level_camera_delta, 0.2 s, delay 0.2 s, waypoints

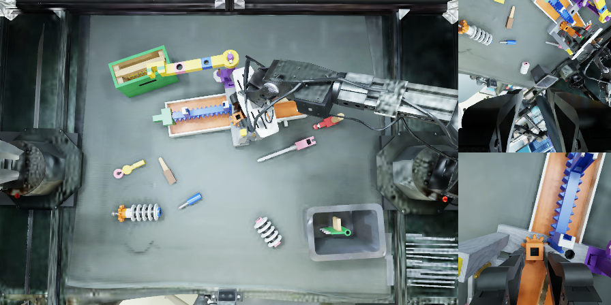R 21 653 133, -24 97 -10, -38 0 93, 22. L -307 388 11, 68 73 -1, 51 -46 73, 27. Camera 717, 0 100 7, 100 0 0

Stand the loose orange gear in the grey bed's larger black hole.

R500503500500499500496 L500500500500500500501
